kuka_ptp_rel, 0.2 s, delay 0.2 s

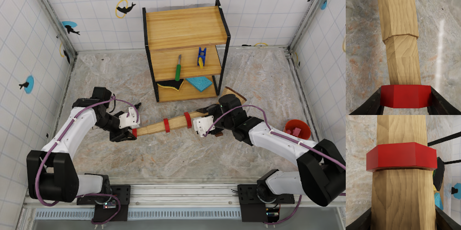R joints 34 74 35 0 -16 -75, 276 -70 123, 48 63 -61, 68 16 71, 54. L joints -7 75 51 -60 33 74, 210 191 121, 3 -55 -84, -99 -14 5, 43. Camera -179 5 951, 49 3 -87, 0 -100 -4

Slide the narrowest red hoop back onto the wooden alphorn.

R: GRIP(40.7)
L: PTP_REL {A1 0.18, A2 -0.44, A3 -0.62, A4 0.40, A5 0.45, A6 -0.03}
L: GRIP(36.6)
